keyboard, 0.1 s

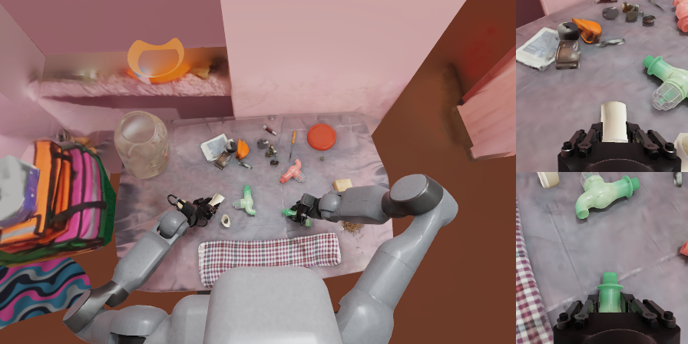R 139 1332 335, -38 91 14, 31 -1 95, 32. L -169 1335 385, 40 75 54, 81 0 -59, 34. Camera 1355, 0 93 36, 100 -1 0

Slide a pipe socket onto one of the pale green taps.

R> r4 x32 L> d1 r9 x34
